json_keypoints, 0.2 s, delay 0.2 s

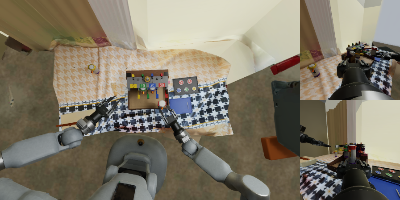R 450 -94 104, 73 68 -1, 68 -73 -1, 38. L 435 158 170, 78 -52 -34, -56 -83 0, 31. Camera 364 -40 1082, 10 2 -99, 18 -98 0
{"right": {"points": [361.9, -175.3, 104.7, 430.2, -72.5, 104.0, 469.6, -115.0, 103.4]}, "left": {"points": [340.8, 220.0, 211.2, 420.6, 136.5, 170.2, 448.8, 178.6, 170.4]}}

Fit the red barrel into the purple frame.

{"right": {"points": [367.4, -177.3, 104.9, 449.2, -89.0, 105.2, 462.9, -104.0, 105.1]}, "left": {"points": [340.9, 220.0, 211.3, 421.1, 136.9, 170.2, 448.7, 178.2, 170.5]}}
